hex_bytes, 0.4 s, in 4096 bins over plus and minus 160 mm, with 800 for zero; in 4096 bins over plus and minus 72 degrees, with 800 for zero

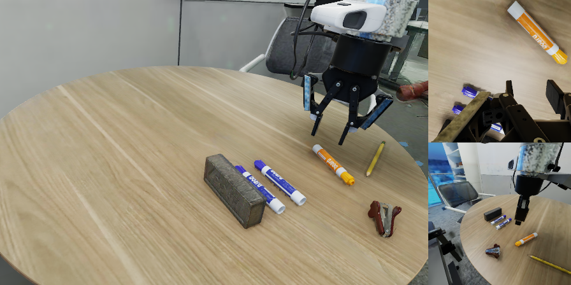R 227 232 448, -5 100 -5, 86 2 -50, 44. Camera 323, 6 52 85, 99 -11 0

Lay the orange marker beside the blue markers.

98395B90C7C68294706EF
